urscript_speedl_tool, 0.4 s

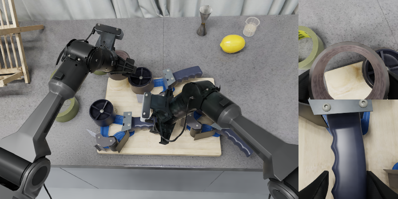R -30 663 273, -51 86 3, 11 3 99, 41. L -140 581 442, 14 84 52, 94 6 -35, 82. Camera 722, -6 88 47, 100 7 0

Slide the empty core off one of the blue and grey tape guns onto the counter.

speedl(in_tool([0.000, 0.000, 0.000, 0.00, 0.00, 0.00]), a=5) # right
rq_move(191) # right
speedl(in_tool([0.093, 0.006, 0.070, 0.00, 0.06, 0.00]), a=5) # left
rq_move(74) # left
